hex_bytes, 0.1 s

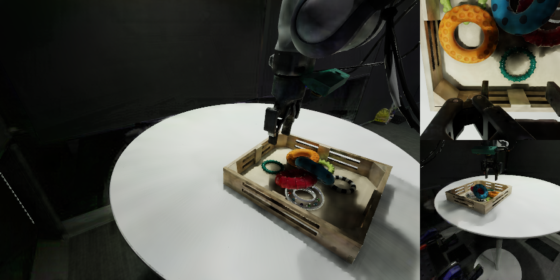R 177 271 478, -3 100 1, -71 -1 -70, 69. Camera 369, -2 49 87, 100 4 0

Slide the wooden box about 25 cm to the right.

86577A8117F380B80259C
